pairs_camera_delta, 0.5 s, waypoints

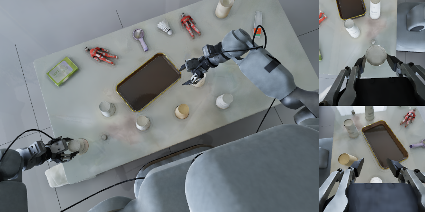R 103 -130 1049, -56 30 77, -24 -95 19, 67. L -359 171 976, 37 -1 93, 48 86 -18, 56. Camera 1156, 0 -20 -98

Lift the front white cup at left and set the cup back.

R: position x=+0 y=+0 z=+0 rotation rx=-0.1 ry=+0.0 rz=-0.1 grip=-1 | L: position x=+64 y=-24 z=+54 rotation rx=+0.1 ry=+0.1 rz=+0.2 grip=-3
